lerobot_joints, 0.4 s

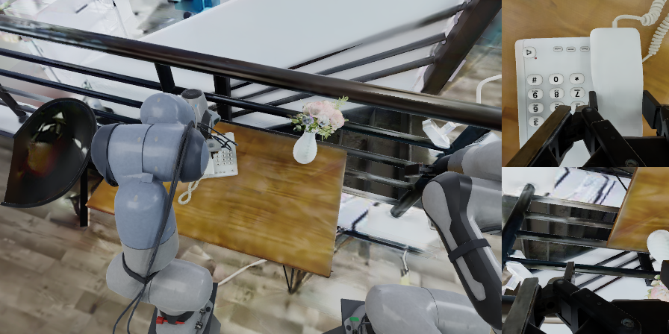R joints -1 -64 -8 -160 -4 125 -5, 345 -355 399, 47 2 -88, -1 100 1, 88. L joints -6 18 9 -125 -6 143 -6, 559 345 92, 0 -1 -100, -24 97 -1, 48. Camera -140 74 1064, 56 6 -82, 12 -99 0
{"right_j1.pos": -1.0, "right_j2.pos": -63.7, "right_j3.pos": -7.9, "right_j4.pos": -159.8, "right_j5.pos": -3.8, "right_j6.pos": 124.8, "right_j7.pos": -5.5, "right_grip.pos": 100, "left_j1.pos": -5.5, "left_j2.pos": 18.3, "left_j3.pos": 9.4, "left_j4.pos": -124.8, "left_j5.pos": -5.8, "left_j6.pos": 143.0, "left_j7.pos": -5.6, "left_grip.pos": 55}

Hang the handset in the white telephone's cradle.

{"right_j1.pos": -1.0, "right_j2.pos": -63.7, "right_j3.pos": -7.9, "right_j4.pos": -159.8, "right_j5.pos": -3.8, "right_j6.pos": 124.8, "right_j7.pos": -5.5, "right_grip.pos": 100, "left_j1.pos": -5.5, "left_j2.pos": 21.6, "left_j3.pos": 9.3, "left_j4.pos": -123.4, "left_j5.pos": -6.0, "left_j6.pos": 145.7, "left_j7.pos": -5.8, "left_grip.pos": 10}
